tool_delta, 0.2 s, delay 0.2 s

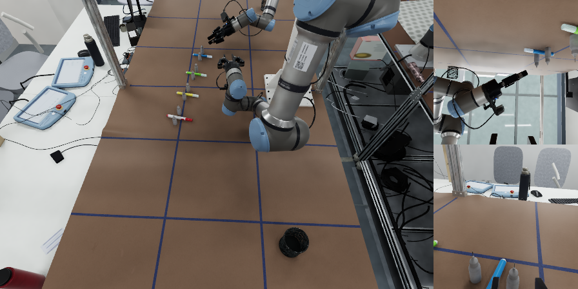R -48 913 1472, -87 49 -11, -13 -1 99, 47. L 61 790 1123, -12 12 99, -99 1 -13, 40. Camera 1006, 0 82 57, 100 0 0

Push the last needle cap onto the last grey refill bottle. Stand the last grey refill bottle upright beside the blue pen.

R504500470 L500500500500500500501
